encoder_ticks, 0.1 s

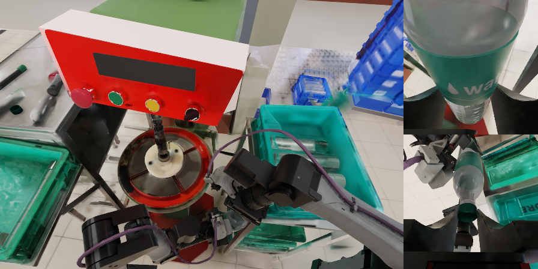R joints 59 90 100 -85 -1 -5, 144 -70 238, 13 24 -96, 90 -44 1, 29. L joints -63 100 17 72 5 13, 170 -39 53, 37 -91 -20, -92 -33 -21, 61. Camera -48 70 805, 64 -1 -77, 2 -100 3
2723,3070,3190,1080,2042,1996,29,1332,3190,2242,2866,2105,2197,61

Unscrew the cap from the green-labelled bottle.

2771,3068,3188,1070,2066,1696,0,1332,3190,2242,2866,2105,2197,21
